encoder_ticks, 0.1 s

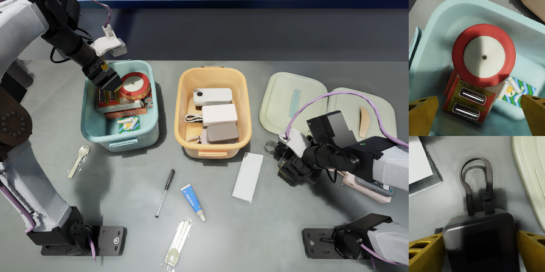R joints 21 71 29 -25 -1 -27, 231 -247 41, 36 15 -92, 72 -68 17, 75. L joints 2 118 111 -70 15 52, 445 316 170, 22 -26 -94, -78 -62 -2, 94. Camera -8 23 608, 49 1 -87, 1 -100 0
2291,2856,2375,1766,2039,1745,75,2075,3386,3308,1247,2221,2644,94

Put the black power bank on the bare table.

2291,2889,2357,1805,2059,1761,35,2073,3385,3300,1248,2228,2645,94
